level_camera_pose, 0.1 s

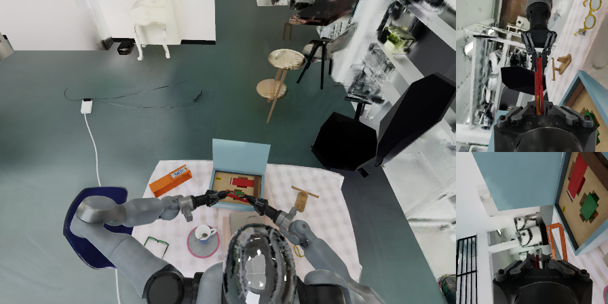R 107 1056 574, -76 13 64, -6 96 -26, 11. L 17 1049 587, 92 15 35, -6 96 -26, 14. Camera 1258, 1 78 63, 100 -1 0
R527764394424513564494596474011 L504762397592515535494596474014

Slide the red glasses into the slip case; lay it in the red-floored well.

R529763391423512563495597475020 L504762397592515535494596474000
